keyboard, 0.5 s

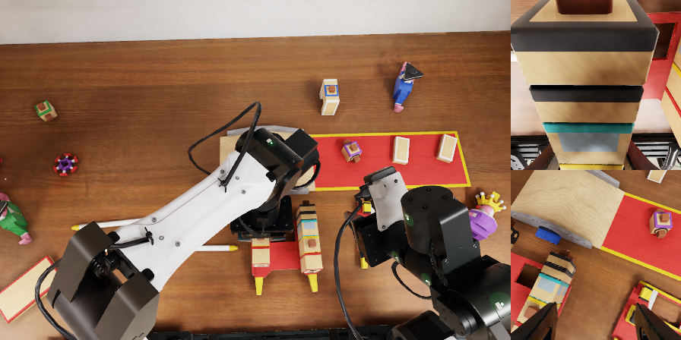R 182 590 155, -27 76 60, 91 0 41, 50. L 12 666 131, 0 97 -24, 100 1 2, 31. Camera 793, 0 93 36, 100 0 0

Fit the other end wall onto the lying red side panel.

L> x31
